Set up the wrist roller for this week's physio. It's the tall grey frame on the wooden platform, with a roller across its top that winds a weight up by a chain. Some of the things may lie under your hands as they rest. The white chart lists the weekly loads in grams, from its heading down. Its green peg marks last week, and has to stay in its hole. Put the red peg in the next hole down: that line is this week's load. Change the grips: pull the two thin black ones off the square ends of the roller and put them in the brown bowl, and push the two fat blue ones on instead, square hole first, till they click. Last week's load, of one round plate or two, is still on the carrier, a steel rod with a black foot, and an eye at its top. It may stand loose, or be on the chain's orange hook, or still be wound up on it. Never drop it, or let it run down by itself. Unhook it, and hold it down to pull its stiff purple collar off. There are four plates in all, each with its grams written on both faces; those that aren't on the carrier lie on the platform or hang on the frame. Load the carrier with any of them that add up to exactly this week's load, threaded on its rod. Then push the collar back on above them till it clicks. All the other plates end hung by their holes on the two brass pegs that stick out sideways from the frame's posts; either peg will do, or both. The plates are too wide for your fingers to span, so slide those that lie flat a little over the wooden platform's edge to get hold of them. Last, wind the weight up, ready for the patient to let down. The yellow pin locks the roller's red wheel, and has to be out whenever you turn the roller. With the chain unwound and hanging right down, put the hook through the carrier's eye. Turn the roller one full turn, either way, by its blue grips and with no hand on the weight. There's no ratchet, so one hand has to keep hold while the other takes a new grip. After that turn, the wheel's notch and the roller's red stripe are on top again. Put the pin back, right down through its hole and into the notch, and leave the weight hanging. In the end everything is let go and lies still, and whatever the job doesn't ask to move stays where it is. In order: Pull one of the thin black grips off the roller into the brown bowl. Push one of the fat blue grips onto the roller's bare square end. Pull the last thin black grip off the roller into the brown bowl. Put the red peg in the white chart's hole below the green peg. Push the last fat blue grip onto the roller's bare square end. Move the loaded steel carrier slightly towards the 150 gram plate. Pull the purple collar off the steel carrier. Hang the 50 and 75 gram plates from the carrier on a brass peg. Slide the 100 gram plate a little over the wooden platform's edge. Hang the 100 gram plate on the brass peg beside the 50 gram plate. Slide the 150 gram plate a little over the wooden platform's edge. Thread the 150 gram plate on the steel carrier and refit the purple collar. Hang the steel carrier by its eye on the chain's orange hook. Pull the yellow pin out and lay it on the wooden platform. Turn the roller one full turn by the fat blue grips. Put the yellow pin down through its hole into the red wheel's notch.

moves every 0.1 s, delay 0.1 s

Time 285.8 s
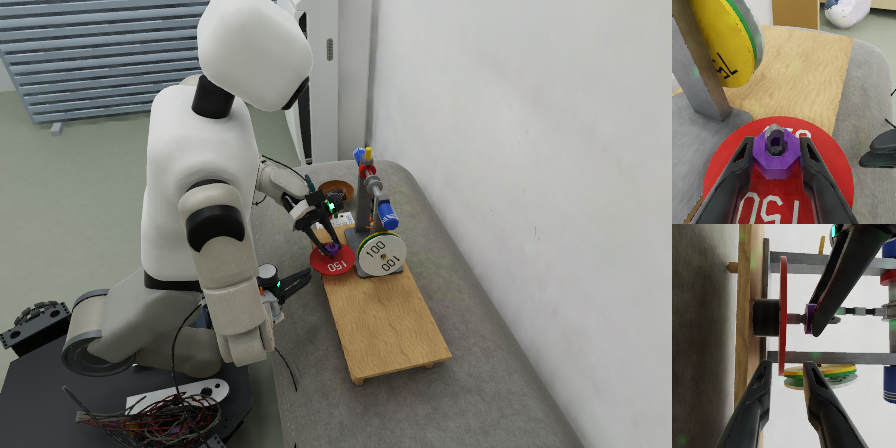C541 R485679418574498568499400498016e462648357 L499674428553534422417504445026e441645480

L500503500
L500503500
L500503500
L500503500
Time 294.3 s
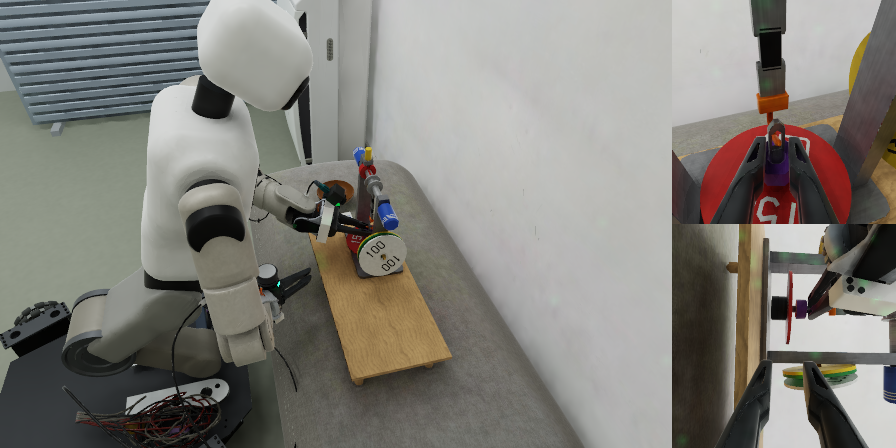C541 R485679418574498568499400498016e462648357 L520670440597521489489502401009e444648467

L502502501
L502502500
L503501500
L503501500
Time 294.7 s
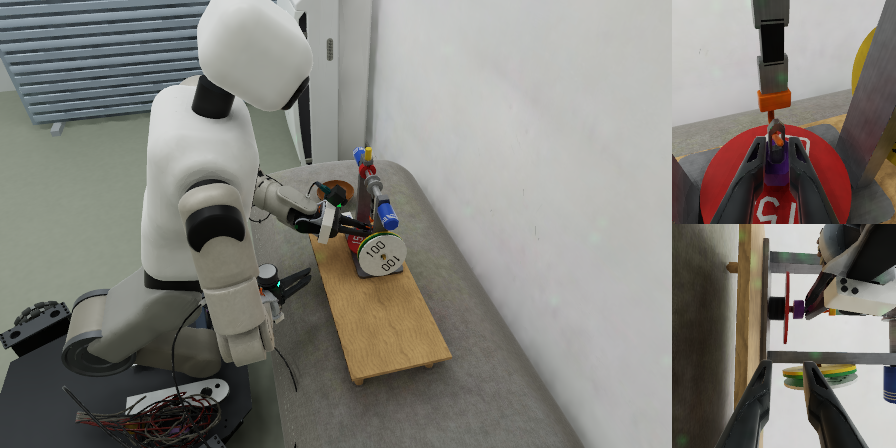C541 R485679418574498568499400498016e462648357 L520670440597520489489502401009e444648467

L502501500
hold
hold
hold
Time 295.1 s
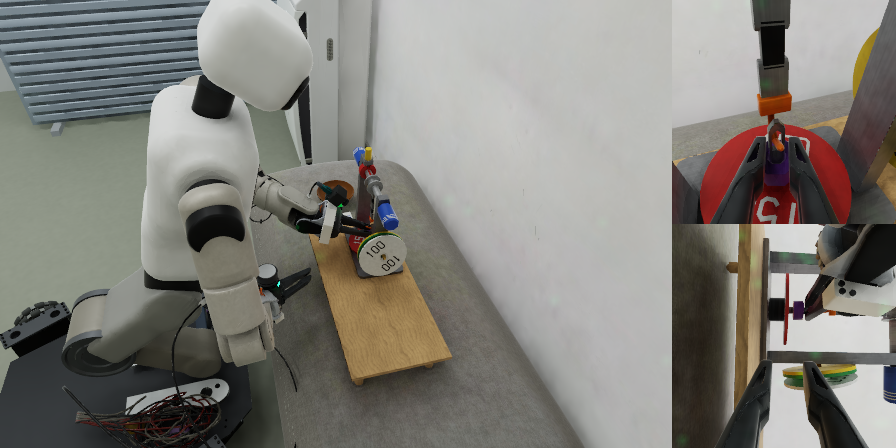C541 R485679418574498568499400498016e462648357 L521670440597520489489502401009e445648467

hold
L500501501500500501514
L500501500500500500514
L499501500500500500510
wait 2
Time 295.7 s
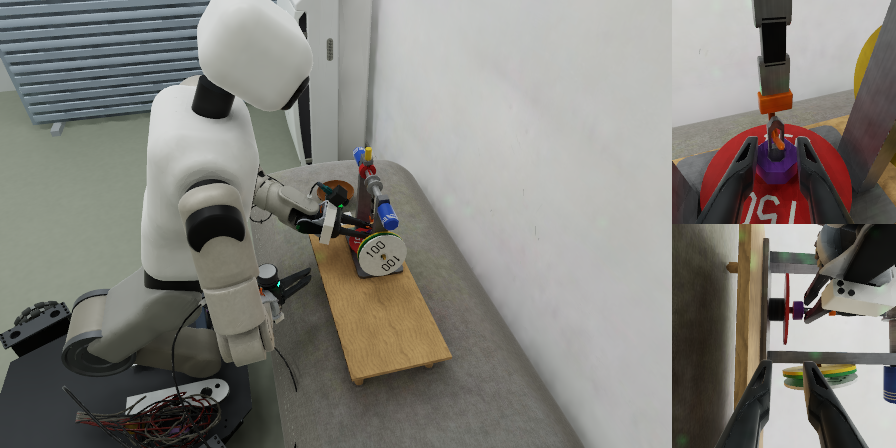C541 R485679418574498568499400498016e462648357 L521670440597520489489502401022e443648466

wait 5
L497494499499499496500e495501499
L488477498497497486500e483504496
L477460501496492476500e470505492
L468452506497488472500e464504489
L467455510499487474500e466501489
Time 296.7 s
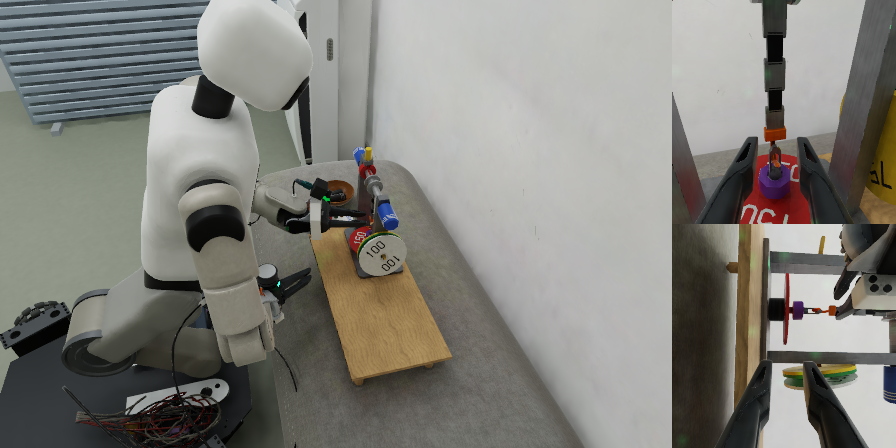C541 R485679418574498568499400498016e462648357 L512655441599488499499500400022e436649464

L476470510500490483500e477499492
L490489505499496494500e490499497
L498498501
hold
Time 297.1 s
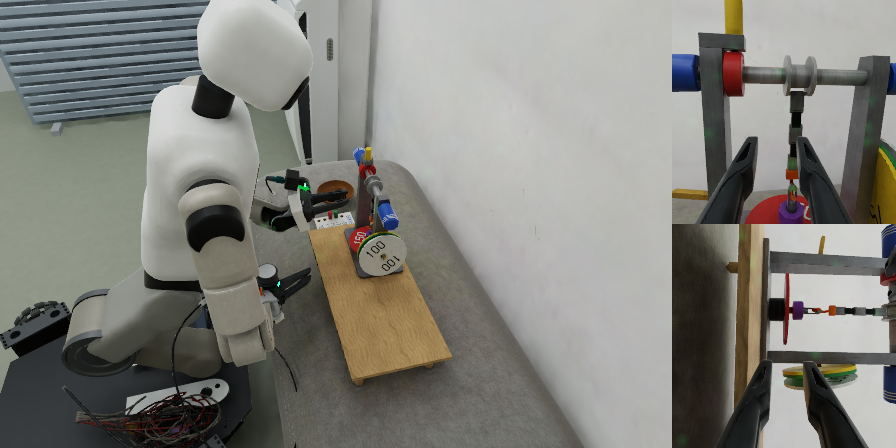C541 R485679418574498568499400498016e462648357 L506647444596474508507498400022e429649463

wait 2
L508477509502497493500e508501503
L517434526505491479500e522501509
L514424529506490475500e525500511
L505461514503495487500e513499506
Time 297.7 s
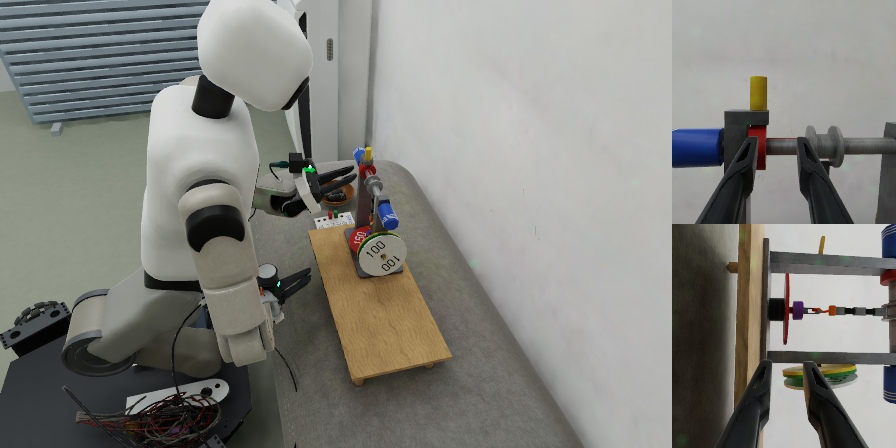C541 R485679418574498568499400498016e462648357 L511627451586452514517500401022e433650464

L501492503
hold
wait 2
L500500500500500500507
L500500500500500500507
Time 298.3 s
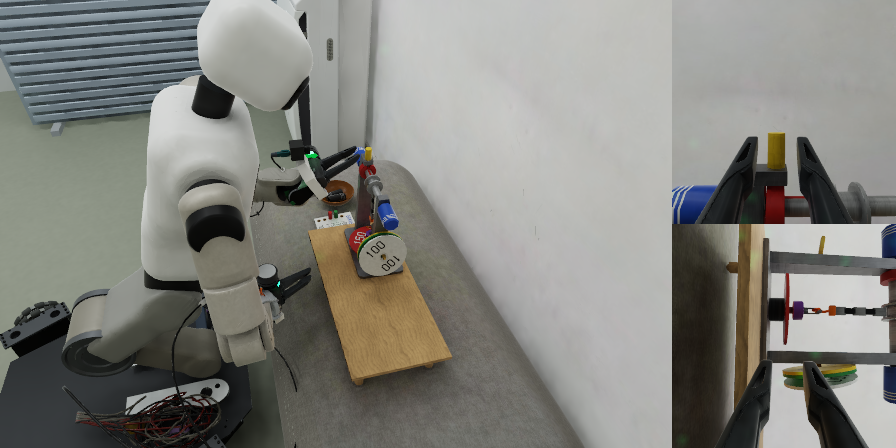C541 R485679418574498568499400498016e462648357 L511625452585450515518500402025e436649465

hold
hold
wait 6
L507500502e506500499
L520500504e518499498
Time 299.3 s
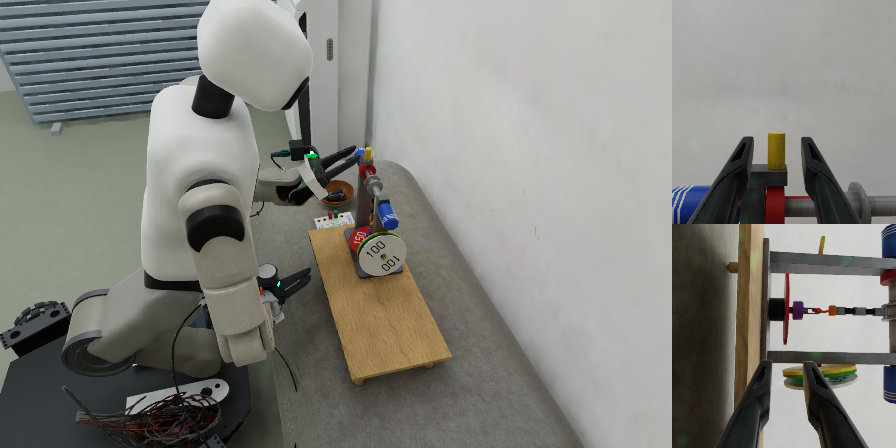C541 R485679418574498568499400498016e462648357 L512625452585450515518500402028e437649465

L523499505e520498497
L512498503e511499498
L502499501
hold
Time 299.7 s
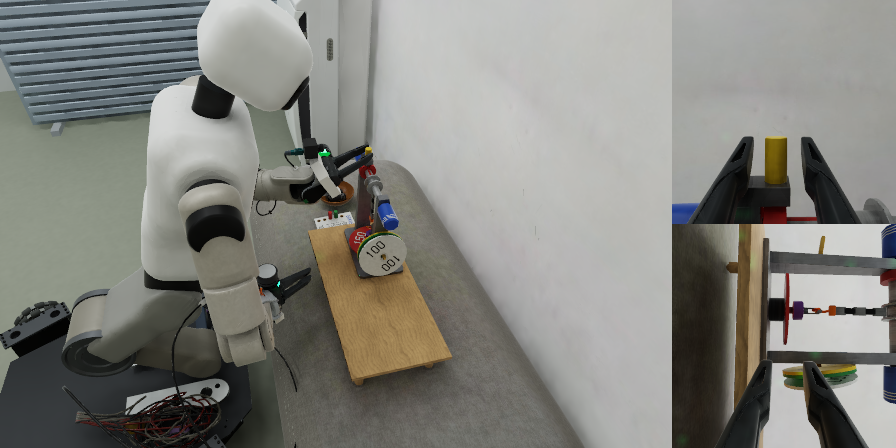C541 R485679418574498568499400498016e462648357 L518625453585450515518500402028e442649464

hold
hold
L500500500500500500472
L500500500500500500472
L500500500500500500487
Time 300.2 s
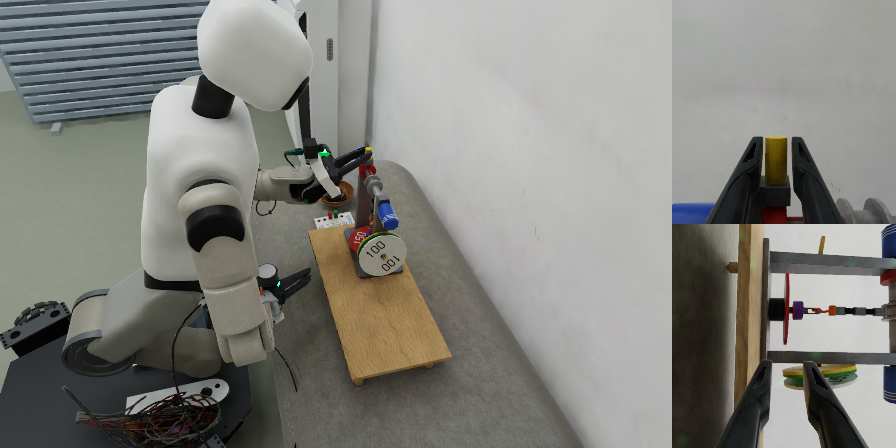C541 R485679418574498568499400498016e462648357 L518625453585450515518500402012e442649464

L500500500500500500489
L500500500500500500489
L500500500500500500489
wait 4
L501493500e502500500
L501479500e504499501
L500474500e505499501
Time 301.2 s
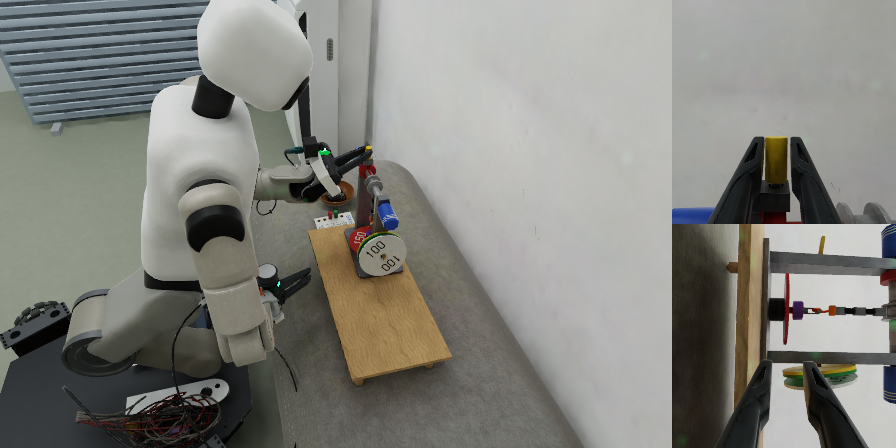C541 R485679418574498568499400498016e462648357 L518621453586451515518501402012e442649464

L499486500e503499501
L500497500
hold
hold
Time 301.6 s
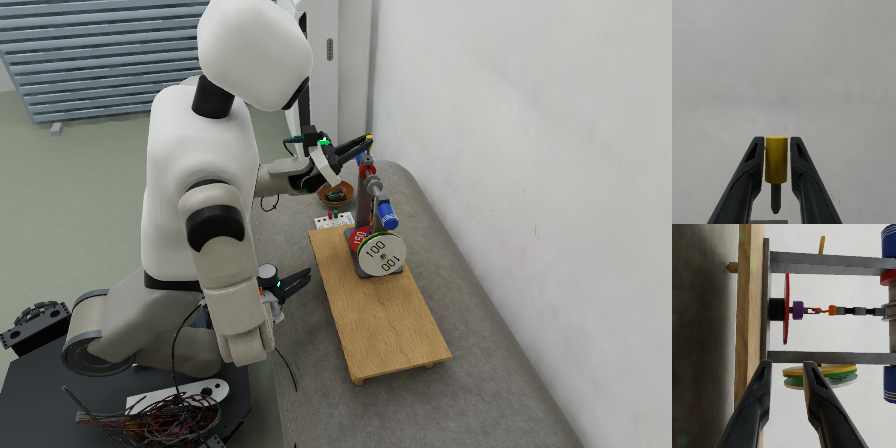C541 R485679418574498568499400498016e462648357 L518618453585450515518500402012e442648467

hold
L496499493501506502490e497499508
L485500477502521507490e491497527
L474506463504532513490e486493539
L475509468505527513490e488492532
L487506486503512506490e494496514
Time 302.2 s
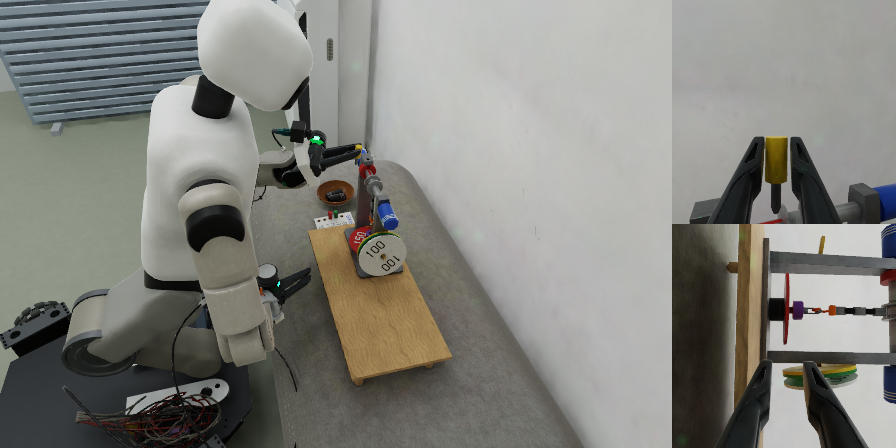C541 R485679418574498568499400498016e462648357 L510619442591463482482504402012e440647475

L497502497
hold
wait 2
L501509495502504505490e501499503
L505533485508512517490e503496509
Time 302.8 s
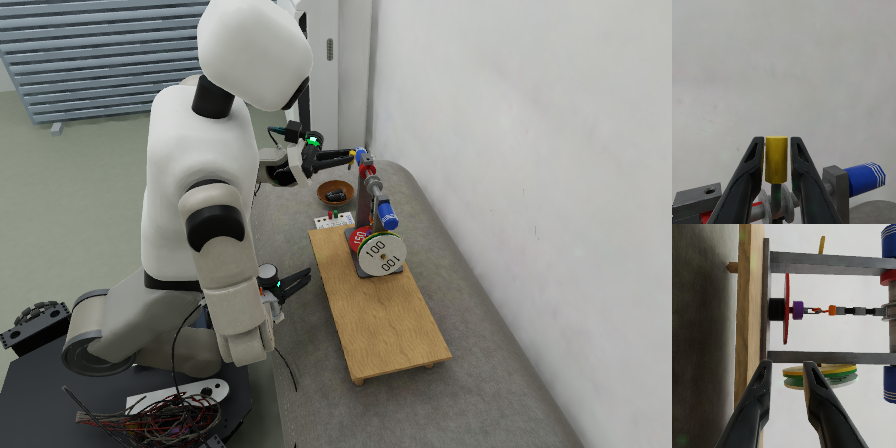C541 R485679418574498568499400498016e462648357 L509621440592467477477505403012e439646479

L505563479516519530490e507492517
L497587484523523540490e509487523
L485599500527523546490e509484525
L473595521528520546490e508482525
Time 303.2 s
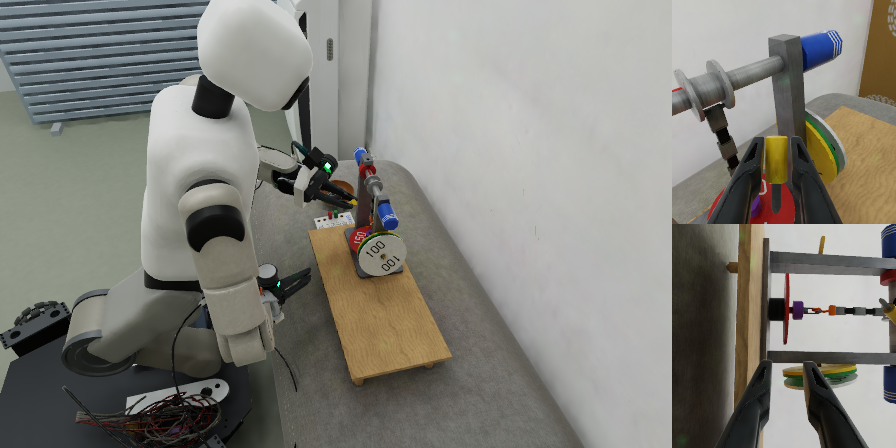C541 R485679418574498568499400498016e462648357 L507656434579532447442510419012e442641486

L467578537525515541490e506481523
L470556540520509533490e505484518
L481530529512504520490e503490510
L493510512505502507490e501496504
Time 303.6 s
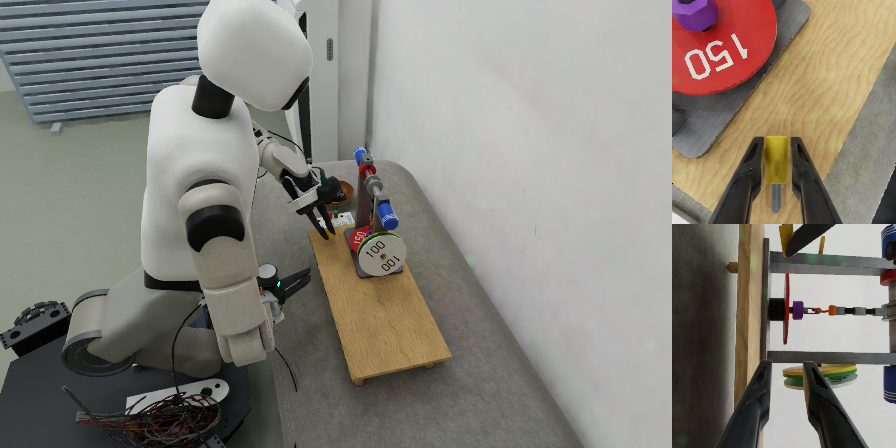C541 R485679418574498568499400498016e462648357 L495681448543577454427500431012e444636493

L499502503
hold
hold
hold
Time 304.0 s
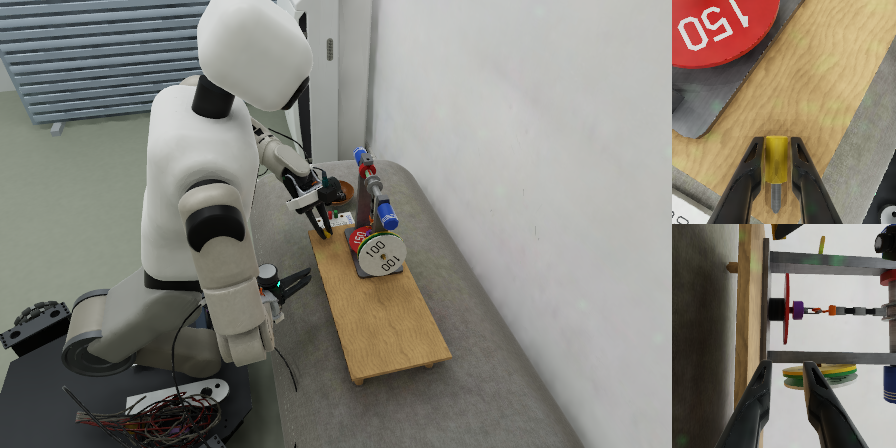C541 R485679418574498568499400498016e462648357 L495682449542578455427500432012e445635494

L500503500e500501499
L500509500e500503497
L499510499e500504496
L499505499e500502498
hold
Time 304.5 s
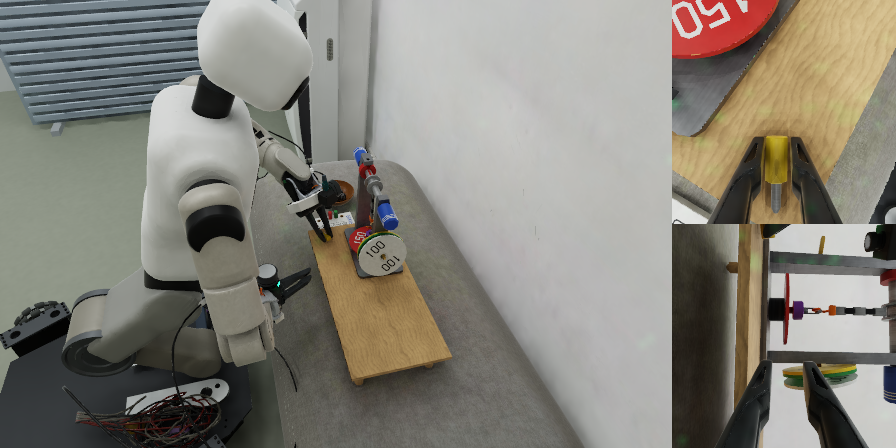C541 R485679418574498568499400498016e462648357 L495684449543578455427500432012e445636493

hold
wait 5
L499501499500500500517
L499501499500500500517
L500500500500499500513
